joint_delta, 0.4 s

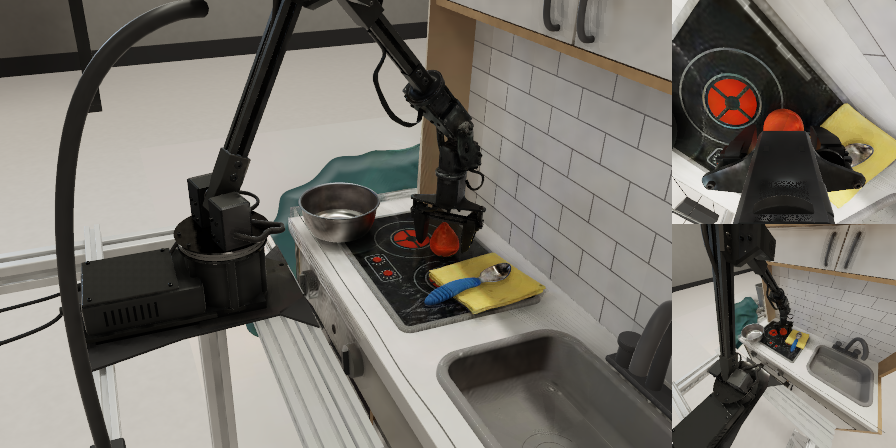R joints 13 26 22 2 43 -34, 310 71 28, -1 -1 -100, 72 -69 0, 55. Camera -88 -635 483, 28 83 -48, 94 -33 -1

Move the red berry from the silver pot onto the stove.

R497461499502538502501
